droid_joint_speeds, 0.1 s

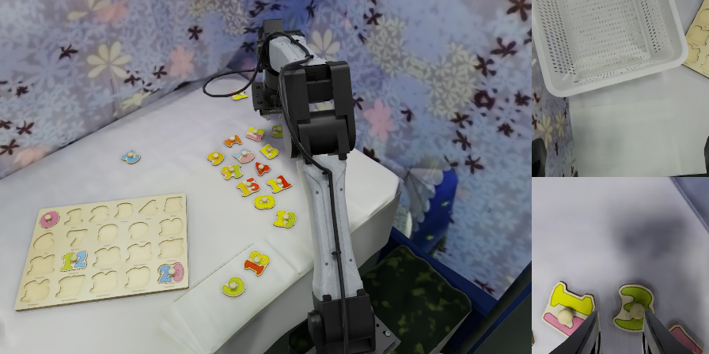R joints -27 139 122 -52 1 3, 493 -488 54, 31 -18 -93, -50 -86 0, 29. L joints 13 76 98 -85 6 11, 267 275 313, 48 1 -88, 1 -100 0, 98. Camera -130 6 707, 54 -41 -74, -61 -80 0

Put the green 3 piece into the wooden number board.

[-0.07, -0.09, -0.38, 0.35, -0.04, -0.06, 0.71, 0.00, 0.00, 0.00, 0.00, 0.00, 0.00, 0.00]
